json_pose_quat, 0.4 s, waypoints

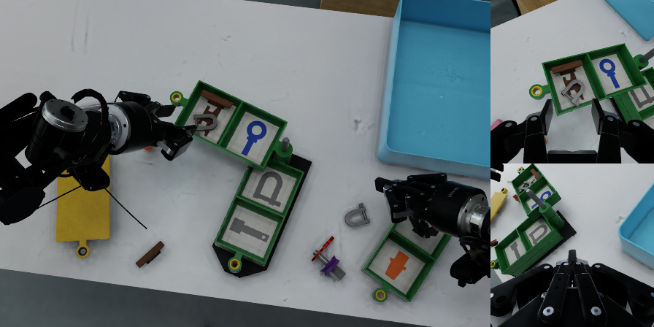R 390 -201 148, 34 62 -71, 58 -73 -36, 0. L 463 141 147, 41 -46 -79, -63 -77 12, 52. Camera 174 -2 1019, 25 3 -97, 11 -99 0
{"right": {"position": [0.390, -0.201, 0.148], "rotation": [0.273, -0.891, -0.245, -0.268], "gripper": 0.000}, "left": {"position": [0.463, 0.141, 0.147], "rotation": [0.161, 0.896, -0.301, 0.282], "gripper": 0.052}}

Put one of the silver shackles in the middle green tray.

{"right": {"position": [0.386, -0.241, 0.148], "rotation": [0.269, -0.893, -0.241, -0.269]}, "left": {"position": [0.474, 0.125, 0.143], "rotation": [0.143, 0.877, -0.376, 0.261]}}
